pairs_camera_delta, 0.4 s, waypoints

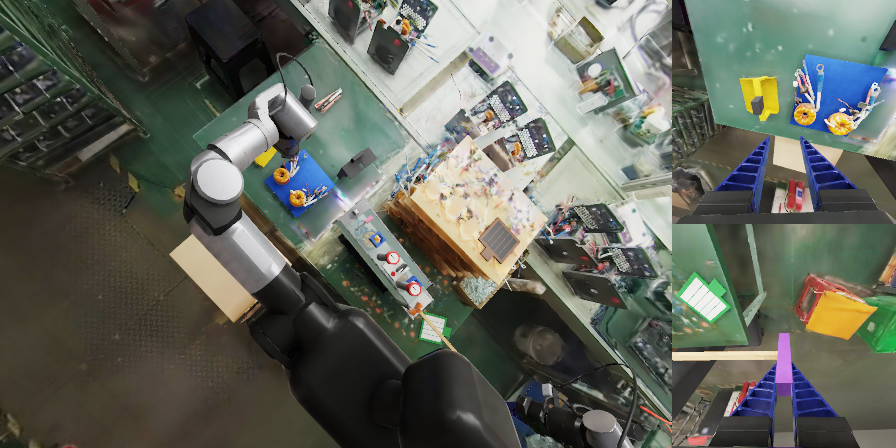R 562 605 884, -30 24 92, 65 76 1, 18. L -193 -241 872, -28 1 96, 75 63 22, 46. Camera 1058, 16 -10 -98

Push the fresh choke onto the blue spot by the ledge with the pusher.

R: position x=-44 y=+32 z=+25 rotation rx=+1.5 ry=-3.4 rz=-2.8 grip=-18 | L: position x=+48 y=+41 z=-39 rotation rx=-1.7 ry=-0.1 rz=+1.2 grip=+1
